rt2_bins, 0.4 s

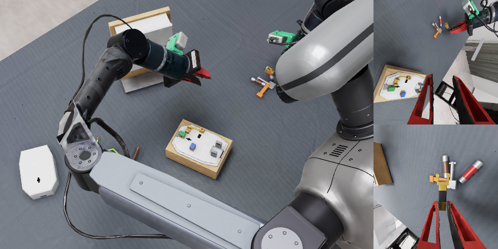R 346 -247 64, 5 49 -87, 16 -86 -48, 11. L 415 0 216, -36 -62 -70, -48 -52 71, 29. Camera -28 461 1132, 36 -33 -87, -68 -73 0

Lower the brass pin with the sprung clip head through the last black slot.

0 128 128 129 128 128 128 255 128 128 128 128 128 128 179
